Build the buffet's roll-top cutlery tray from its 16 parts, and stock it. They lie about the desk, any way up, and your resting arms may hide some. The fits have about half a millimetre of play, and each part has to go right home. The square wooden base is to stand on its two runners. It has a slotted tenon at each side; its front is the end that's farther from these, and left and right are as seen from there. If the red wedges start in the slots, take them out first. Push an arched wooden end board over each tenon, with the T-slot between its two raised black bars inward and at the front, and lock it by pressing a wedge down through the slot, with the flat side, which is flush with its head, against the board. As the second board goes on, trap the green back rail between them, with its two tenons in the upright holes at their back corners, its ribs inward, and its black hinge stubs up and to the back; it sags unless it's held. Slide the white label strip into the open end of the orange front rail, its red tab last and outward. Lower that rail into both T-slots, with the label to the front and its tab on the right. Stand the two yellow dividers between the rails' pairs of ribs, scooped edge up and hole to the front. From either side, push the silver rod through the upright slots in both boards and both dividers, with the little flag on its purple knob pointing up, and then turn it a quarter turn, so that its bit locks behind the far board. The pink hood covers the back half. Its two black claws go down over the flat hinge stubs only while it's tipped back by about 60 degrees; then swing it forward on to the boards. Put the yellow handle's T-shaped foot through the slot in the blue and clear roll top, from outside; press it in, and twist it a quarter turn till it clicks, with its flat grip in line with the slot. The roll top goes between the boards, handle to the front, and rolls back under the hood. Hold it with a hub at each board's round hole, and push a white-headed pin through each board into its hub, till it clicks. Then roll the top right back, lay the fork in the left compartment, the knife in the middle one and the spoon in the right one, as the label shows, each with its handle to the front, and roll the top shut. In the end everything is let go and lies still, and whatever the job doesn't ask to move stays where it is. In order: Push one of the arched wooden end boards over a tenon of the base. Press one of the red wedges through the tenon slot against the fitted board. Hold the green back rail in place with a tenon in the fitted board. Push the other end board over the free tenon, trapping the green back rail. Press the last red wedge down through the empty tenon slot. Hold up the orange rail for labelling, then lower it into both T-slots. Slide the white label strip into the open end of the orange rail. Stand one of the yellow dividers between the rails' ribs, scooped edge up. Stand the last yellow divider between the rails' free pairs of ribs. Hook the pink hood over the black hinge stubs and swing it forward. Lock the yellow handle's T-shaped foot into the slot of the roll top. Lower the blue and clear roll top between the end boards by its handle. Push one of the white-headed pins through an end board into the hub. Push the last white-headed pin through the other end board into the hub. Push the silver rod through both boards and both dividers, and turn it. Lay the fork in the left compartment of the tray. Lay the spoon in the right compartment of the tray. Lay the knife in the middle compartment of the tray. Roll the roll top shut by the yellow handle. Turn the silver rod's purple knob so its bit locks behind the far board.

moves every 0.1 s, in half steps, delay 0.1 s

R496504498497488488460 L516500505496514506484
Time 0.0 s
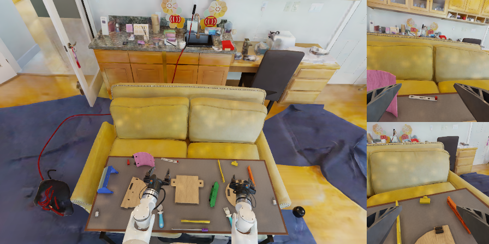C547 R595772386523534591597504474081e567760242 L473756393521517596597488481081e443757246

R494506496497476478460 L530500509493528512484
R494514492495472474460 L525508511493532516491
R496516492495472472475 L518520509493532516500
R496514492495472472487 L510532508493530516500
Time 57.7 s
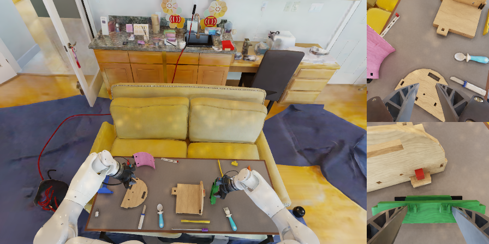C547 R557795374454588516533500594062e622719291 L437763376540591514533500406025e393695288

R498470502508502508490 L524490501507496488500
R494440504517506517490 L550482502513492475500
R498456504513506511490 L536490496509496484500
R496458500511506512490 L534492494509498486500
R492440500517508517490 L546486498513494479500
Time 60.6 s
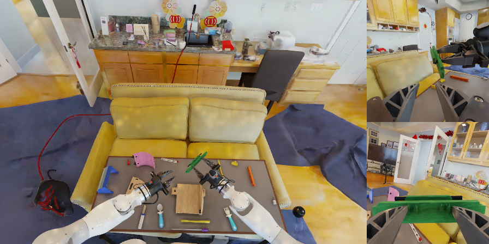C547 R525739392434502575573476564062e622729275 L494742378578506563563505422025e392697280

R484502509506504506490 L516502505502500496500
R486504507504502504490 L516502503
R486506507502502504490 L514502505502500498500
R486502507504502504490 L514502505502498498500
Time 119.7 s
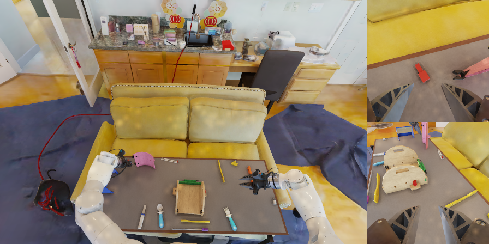C547 R589762373428564527535500594025e631700277 L408798424514586549596500473043e410703317

L494504494
L496504494
L496504494
L494504494
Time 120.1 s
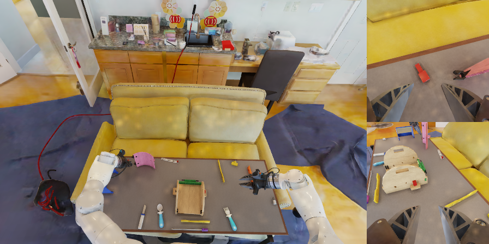C547 R589762373428564527535500594025e631700277 L409798424513586549596500473043e410703317

L492504494
L492504494
L494504496
L494504496
L494504496
L496504496
L496504496
L496504496
L496504496
L496502496
L496502498
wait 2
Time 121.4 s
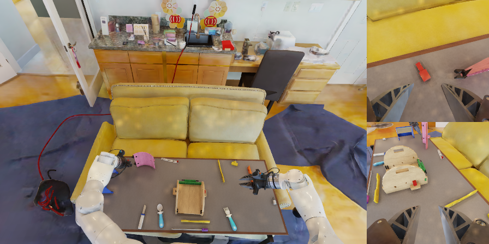C547 R589762373428564527535500594025e631700277 L408799424513586548597500474043e410704317

hold
hold
L502518508
L503532516
L503536516
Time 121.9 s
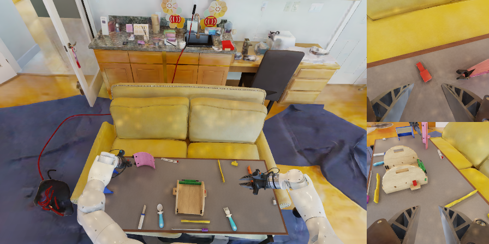C547 R589762373428564527535500594025e631700277 L408801425513587548596500474043e412705318

L496520510
L496514508
L500514510
L502516508
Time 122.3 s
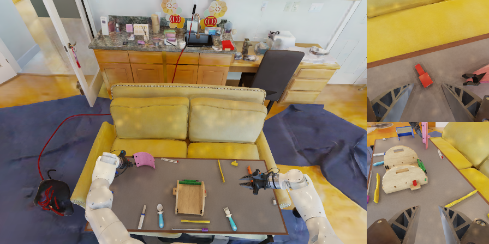C547 R589762373428564527535500594025e631700277 L408806427513587548596500474043e417709322

L500514508
L498508506
L498508506
L500510508
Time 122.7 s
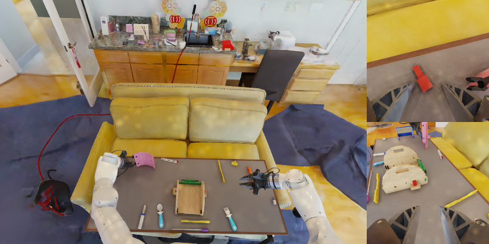C547 R589762373428564527535500594025e631700277 L409808428513587548597500474043e421711325

L500510506
L498506504
L496504502
L500502502500500500460
